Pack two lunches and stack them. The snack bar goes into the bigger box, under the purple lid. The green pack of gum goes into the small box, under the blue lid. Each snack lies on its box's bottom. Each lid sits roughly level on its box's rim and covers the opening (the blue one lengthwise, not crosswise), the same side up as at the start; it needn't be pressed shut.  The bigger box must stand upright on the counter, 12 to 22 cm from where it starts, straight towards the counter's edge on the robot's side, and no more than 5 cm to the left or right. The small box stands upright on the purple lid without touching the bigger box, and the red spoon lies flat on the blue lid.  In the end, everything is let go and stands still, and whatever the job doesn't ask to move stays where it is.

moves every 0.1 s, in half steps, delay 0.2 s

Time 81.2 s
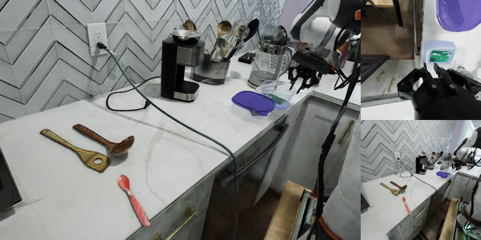C532 R636601484493598516426484565030e600498367

R498512492505502498500
R496504495505502498500
R495500497505502498500
R495500497505502498470
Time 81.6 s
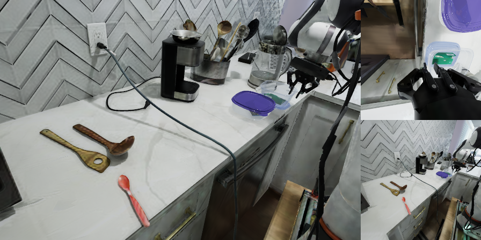C532 R637603483493598516426484565030e600498367

R495500497505502498471
R494500494504502500474
R494498494503502499484
R497496494502500501493
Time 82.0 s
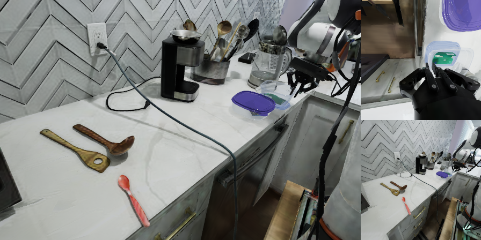C532 R636603484494598518426483565007e600498367

R500496496500500500494
R502474496497500501494
R503454499494500503494
R502424501491500509494
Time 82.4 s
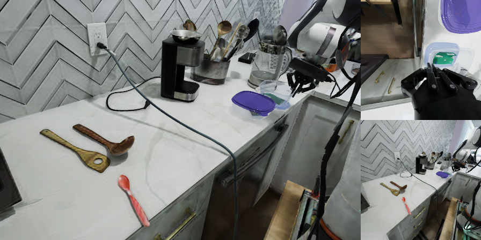C532 R636602483494598519426483565007e601497364

R500400500484500512494
R504400500485500510494
R507412499486500509494
R505446498488500505494
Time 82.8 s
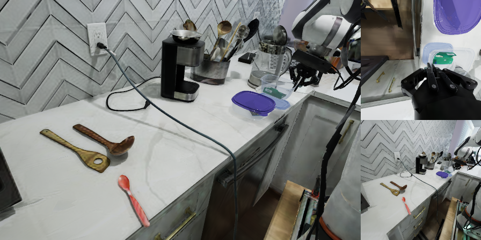C532 R635590483489598516427481566007e603496363

R504474497490500502494
R503492499491498500494
R501498498492498498494
R503498499492498498494
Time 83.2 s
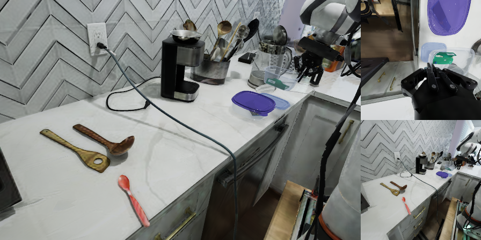C532 R636585483487598515428480566007e605495362

R502498501492498498494
R504500502492500498494
R504502505
R503504506
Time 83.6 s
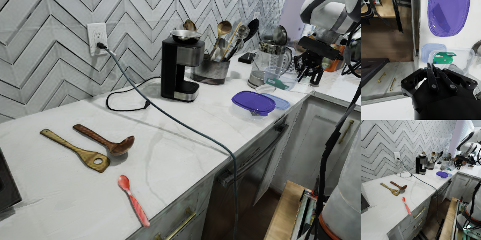C532 R635584482486598513428481566007e604496363

R502504505
R500502504
hold
R496498500
